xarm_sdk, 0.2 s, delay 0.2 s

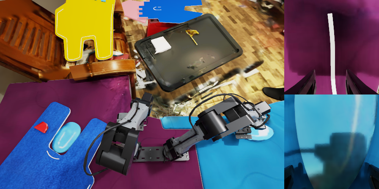R 120 -480 28, -3 -35 -94, -100 7 1, 98. L 147 86 30, -1 29 -96, 100 -2 -2, 40. Camera -104 29 838, 48 1 -88, -2 -100 -2
right.set_servo_cartesian([119.7, -479.7, 27.8, 179.4, -20.7, -94.1])
right.set_gripper_position(847)
left.set_servo_cartesian([147.1, 86.2, 29.7, -178.9, -16.8, 88.3])
left.set_gripper_position(346)

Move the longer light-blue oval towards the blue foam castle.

right.set_servo_cartesian([119.1, -482.7, 13.2, 179.7, -21.1, -94.0])
right.set_gripper_position(850)
left.set_servo_cartesian([148.7, 86.2, 20.3, -179.2, -16.0, 88.8])
left.set_gripper_position(345)
